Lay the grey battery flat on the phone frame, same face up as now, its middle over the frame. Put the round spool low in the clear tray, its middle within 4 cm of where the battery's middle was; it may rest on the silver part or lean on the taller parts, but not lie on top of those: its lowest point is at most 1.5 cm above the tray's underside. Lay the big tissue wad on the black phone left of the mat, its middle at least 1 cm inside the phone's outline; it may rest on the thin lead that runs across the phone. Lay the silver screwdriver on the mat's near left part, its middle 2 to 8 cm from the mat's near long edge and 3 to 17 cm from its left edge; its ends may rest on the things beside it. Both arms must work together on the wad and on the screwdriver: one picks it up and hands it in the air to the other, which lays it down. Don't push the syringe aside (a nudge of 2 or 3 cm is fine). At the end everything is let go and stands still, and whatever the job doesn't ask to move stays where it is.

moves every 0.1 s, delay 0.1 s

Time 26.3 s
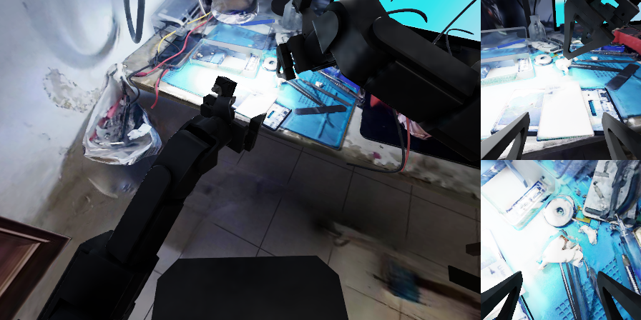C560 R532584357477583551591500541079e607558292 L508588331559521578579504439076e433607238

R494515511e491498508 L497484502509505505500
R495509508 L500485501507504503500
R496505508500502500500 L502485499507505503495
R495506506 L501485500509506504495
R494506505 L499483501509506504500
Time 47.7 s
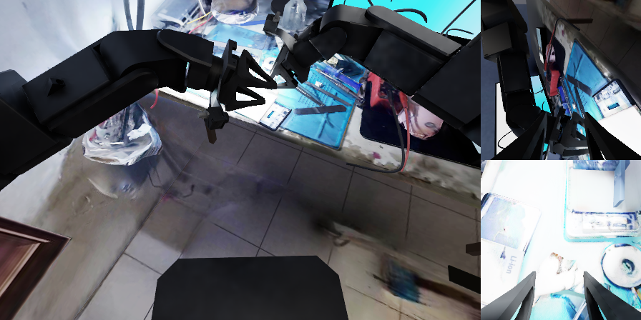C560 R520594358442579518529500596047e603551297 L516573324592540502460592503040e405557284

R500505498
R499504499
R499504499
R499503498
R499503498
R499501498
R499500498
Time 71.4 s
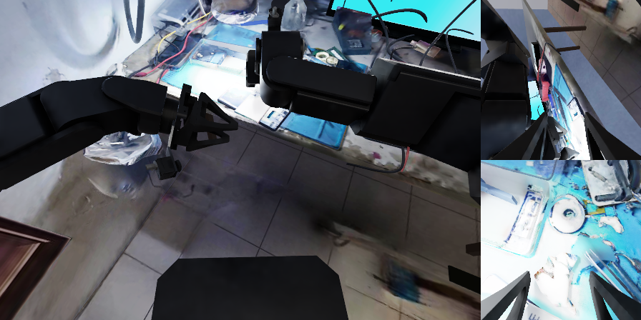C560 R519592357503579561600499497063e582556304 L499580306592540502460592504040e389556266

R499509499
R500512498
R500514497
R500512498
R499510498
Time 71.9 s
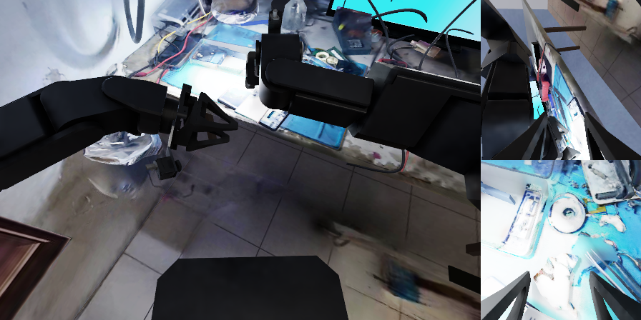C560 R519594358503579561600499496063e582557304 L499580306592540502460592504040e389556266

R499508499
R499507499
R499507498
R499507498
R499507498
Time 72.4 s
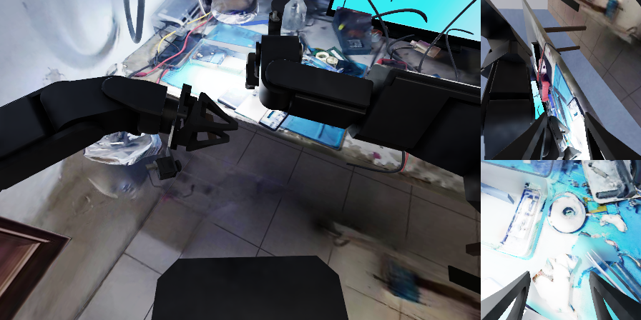C560 R519595358503579561600499496063e581558304 L499580306592540502460592504040e389556266

R499505498
R499502499
R500503499
R500503499
R500502499
R500503499
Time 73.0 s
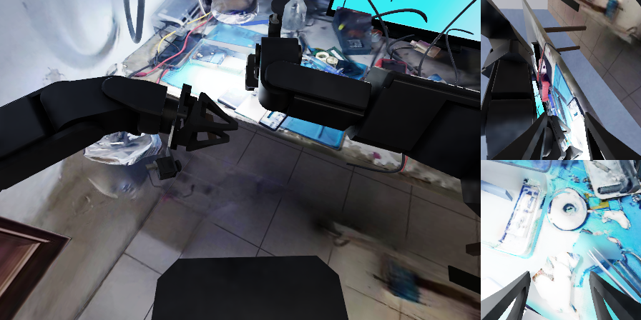C560 R519595357503580561600500495063e581559303 L499580306592540502460592504040e389556266

R500502499
R500503499
R500502499
R500502499500501498500
R500502499500500498495
R499501500500499499495
R501501500499500499495
R502501500499500499495
R502500500499500499495
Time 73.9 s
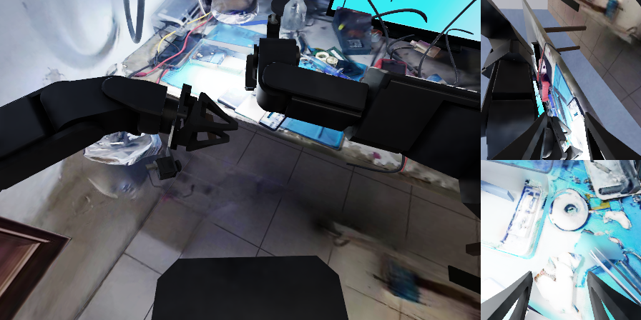C560 R518595357503579561600500495056e580559304 L499580306592540502460592504040e389556266

R503500500500501499495
R503500501500500499495
R503501501500500499495
R503500500500501499495
R502500500500500499495
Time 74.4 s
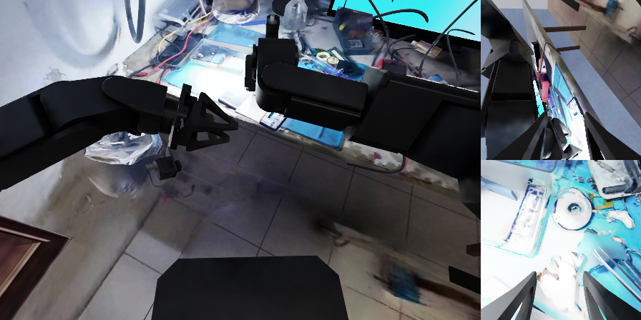C560 R518595357503579561600500495047e580559304 L499580306592540502460592504040e389556266

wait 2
R502500501
R502500501
R502500501
R502500501
R502500501
R502500501
R502500501
R502500501
R502500501
R502500501
R502500501
R502500501
hold
R502499501
R501498501500500500509
R500497502500500500509
R499497502500500500508
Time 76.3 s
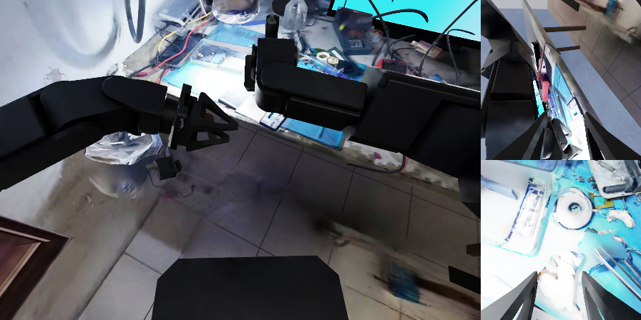C560 R518595357504579561600499495051e580559304 L499580306592540502460592504040e389556266

R499498503
R500498503
R501499504
R501499504
R501499504
R501499503500501500495
R501499503500501500495
R501499503500501500495
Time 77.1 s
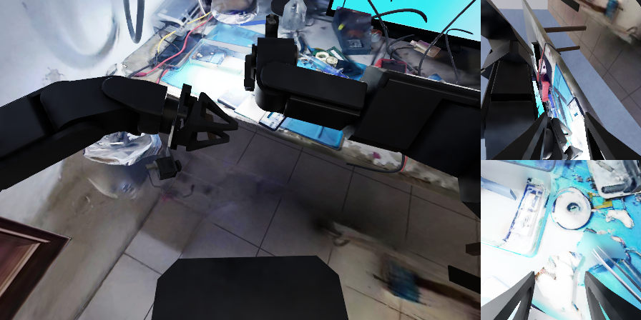C560 R517595357503580560600499495049e580559304 L499580306592540502460592504040e389556266

R502499503500501500495
R503499503501501500495
R503499503501501500495
R501499502
R501499502
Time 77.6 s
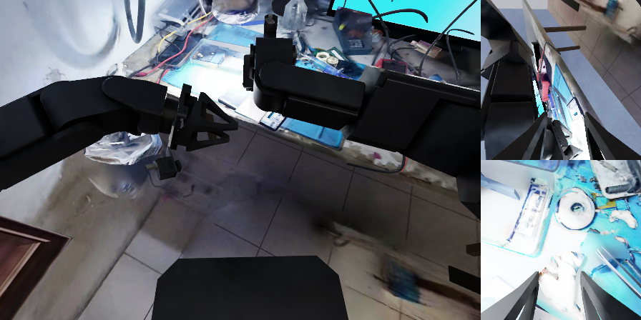C560 R517595357503580561600499495042e579559304 L499580306592540502460592504040e389556266

R502499502
R502499502
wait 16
R501499501
R501499500500500501495
R500498500500500501495
hold
R500498500
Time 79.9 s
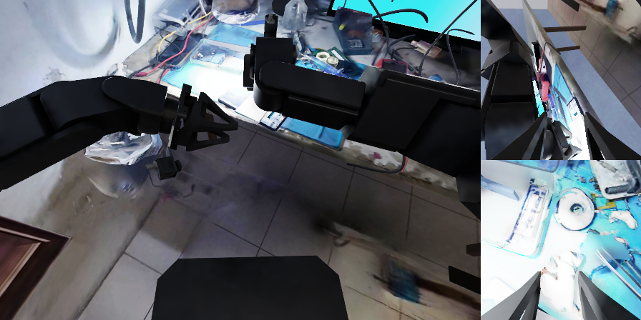C560 R517595358503580560600500495039e579559304 L499580306592540502460592504040e389556266

R500498500
R500498500
hold
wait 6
R499500499500500500517
R499500499500500500517
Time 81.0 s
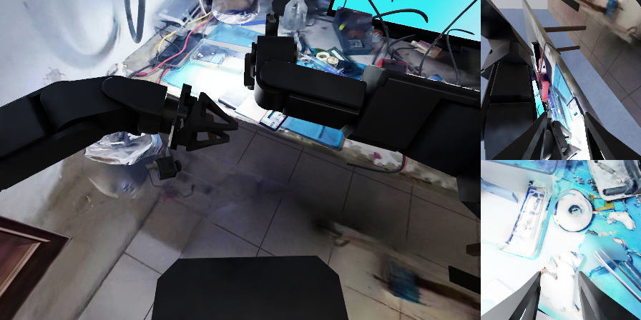C560 R517595358503580561600500495045e580559304 L499580306592540502460592504040e389556266

R499500500500499500511
hold
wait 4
R500500501
R500500502
R500501502
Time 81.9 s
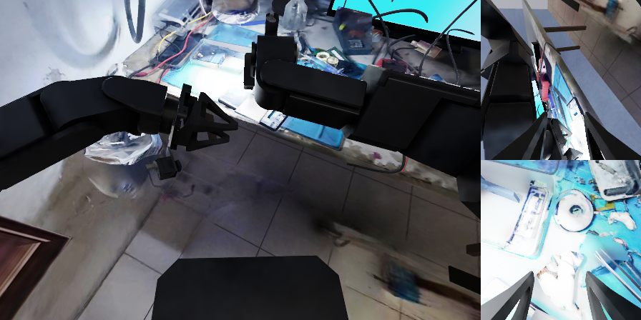C560 R517595358503580560600500495055e580559304 L499580306592540502460592504040e389556266

R501501502
R501502501
R501502501
R501502501
R501502501500501499495
R501501501500501499495
R500501501500500499495
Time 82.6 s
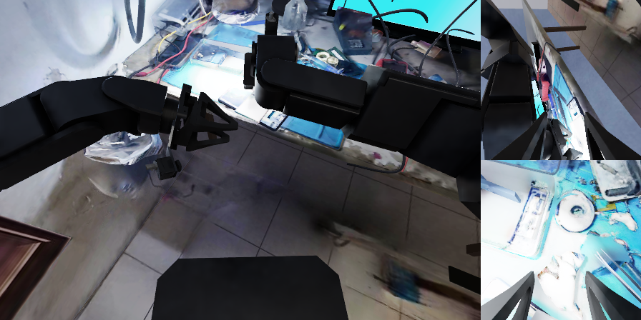C560 R517595358503580560600500495051e580559304 L499580306592540502460592504040e389556266

R499500501500500499495
R499500501500500500495
hold
hold
hold
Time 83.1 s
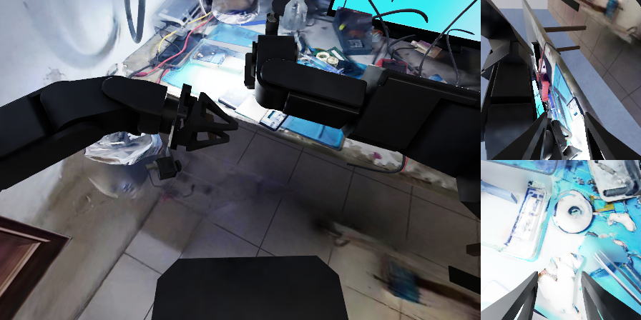C560 R518595358503580560600500495045e580559304 L499580306592540502460592504040e389556266

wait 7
R500500500500500500495
R500500500500500500495
R500500499500500500495
hold
hold
hold
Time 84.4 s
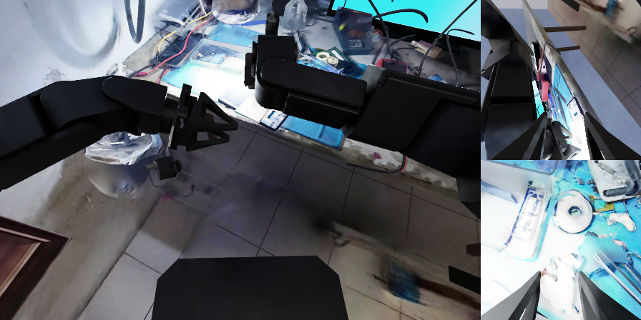C560 R518595358503580560600500495039e580559304 L499580306592540502460592504040e389556266

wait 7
R500500500
R500499500
R500498500
R499497500
R499496500
R500495500
R500495501
R499495501
R499495502
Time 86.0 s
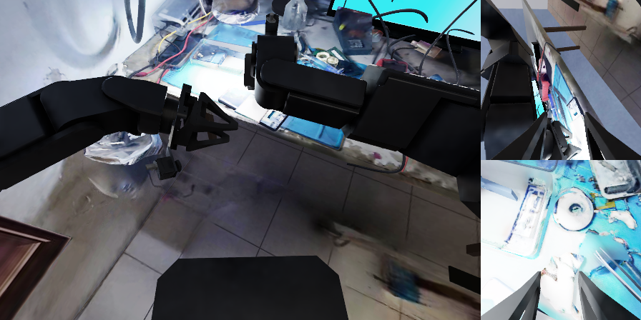C560 R517595358503580559600500495039e580559304 L499580306592540502460592504040e389556266

R499495502
R500495502
R499496502
R499498501
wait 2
R501496500501497500500
R501492500502494501500
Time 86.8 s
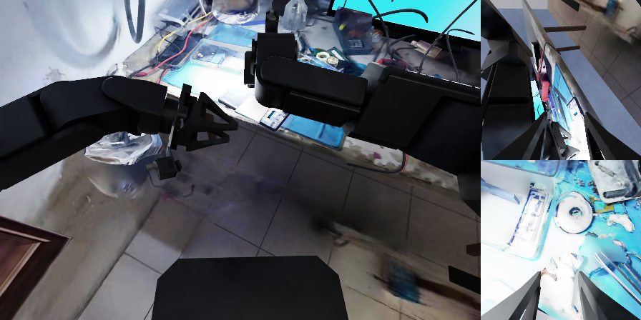C560 R517594358502580560600500497039e582558304 L499580306592540502460592504040e389556266

R505488498503490503500
R509487497503487504500
R514492492503485505500
R514501487502484505500
R515504484501485504500
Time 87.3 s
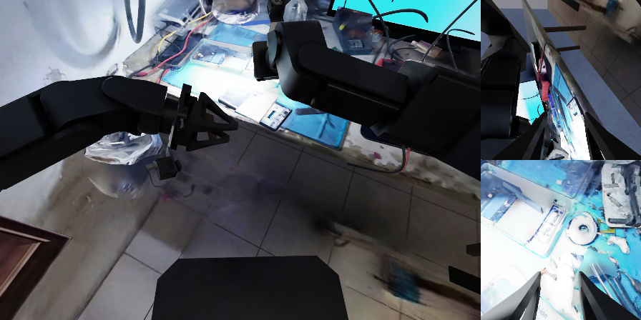C560 R518587357481575564597504525039e594558299 L499580306592540502460592504040e389556266

R515500486502485504500
R514497488503484505500
R517500488502485505500
R518501488502486504500
R517499489503486503500
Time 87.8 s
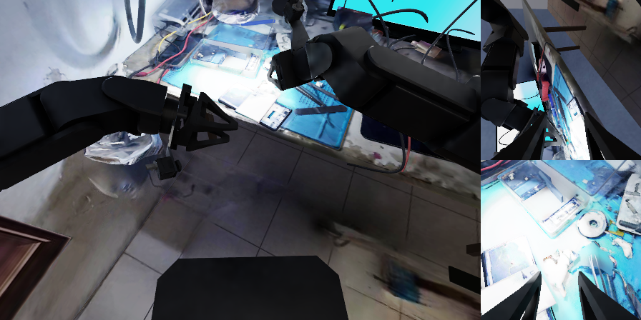C560 R523584351455568558583507555039e610559289 L499580306592540502460592504040e389556266

R500500500500500500500
R500500500500500500500
R485498493501491503500
R503502498
R506503501
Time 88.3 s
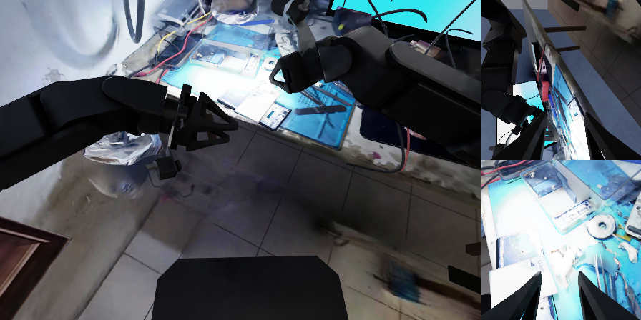C560 R522583349450567555578507563039e614559286 L499580306592540502460592504040e389556266

R506503502
R505503502
R505503502
R504501502
R503501501
R502502501
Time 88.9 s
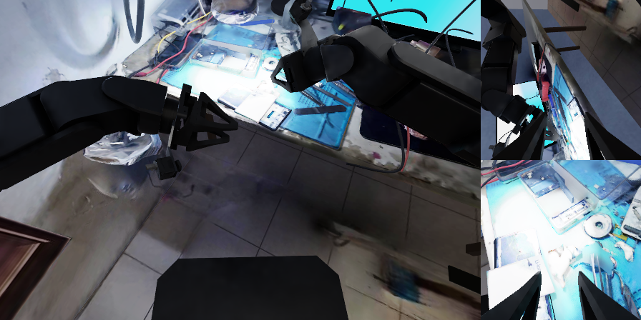C560 R523583349450567556578507562039e614558286 L499580306592540502460592504040e389556266

R501502500
R501502500
R501503500
R499506504498499497500
R497508508497497495500
R492508514497495493511
R488505516497494492511
R485502515497495494507
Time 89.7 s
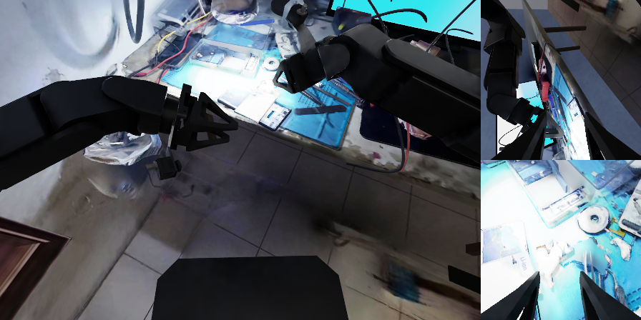C560 R524588353455574550576503565048e613557288 L499580306592540502460592504040e389556266

R489501510498497496500
R492503507499497497507
R491502506499496497506
R490501506498497497500
R490500506499497497500
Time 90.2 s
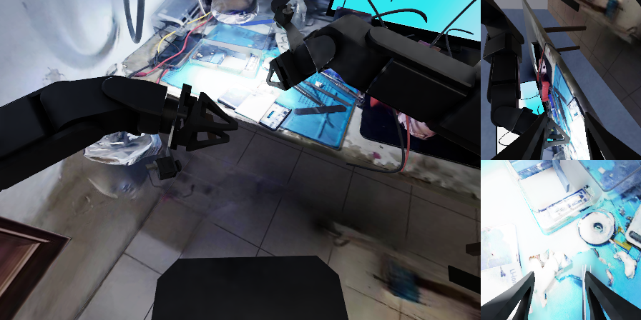C560 R523590357458579545574501567053e609554293 L499580306592540502460592504040e389556266

R490500505500496497500
R492501503500497498500
R492501502
R492499501
R491499500
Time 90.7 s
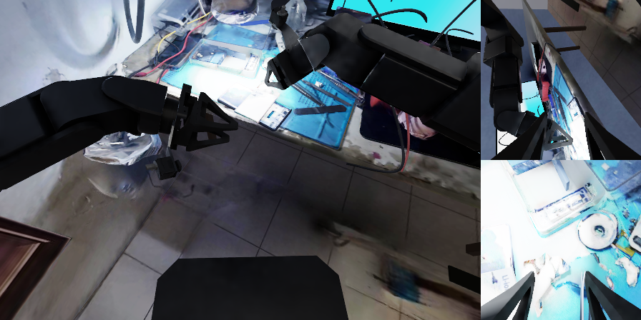C560 R522592358459580544573500568053e607554294 L499580306592540502460592504040e389556266

R491498499
R491498499
R491498499
R492497499
R494496500
R497496501
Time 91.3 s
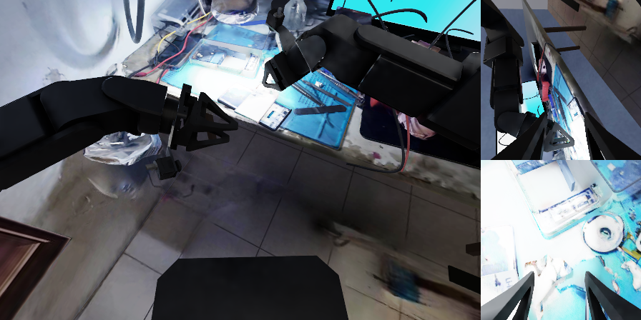C560 R521592358459580543572500569053e606554295 L499580306592540502460592504040e389556266

R498498500
hold
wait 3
R498500500501500501500
R497500499
R496501498502499503500
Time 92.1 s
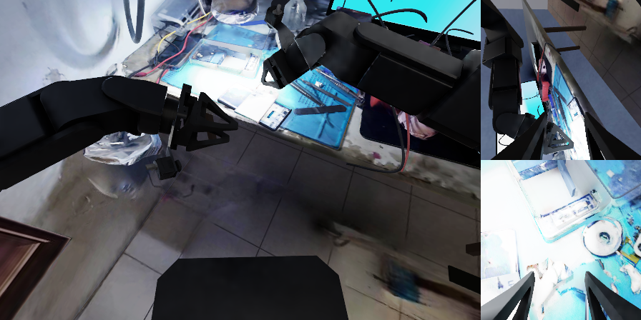C560 R520591358458579544572500569053e606553295 L499580306592540502460592504040e389556266

R494501498504499505500
R495503497503499504500
R497507495501499503500
R500509496
R501508497
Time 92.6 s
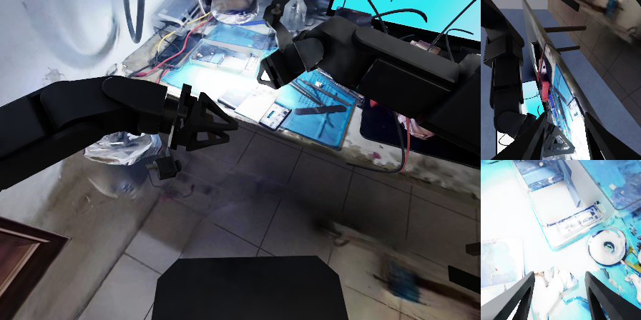C560 R517591359453575547571500571053e606554295 L499580306592540502460592504040e389556266

R502507498
R502507498
R502507498
R502507498
R502507498
R502504498
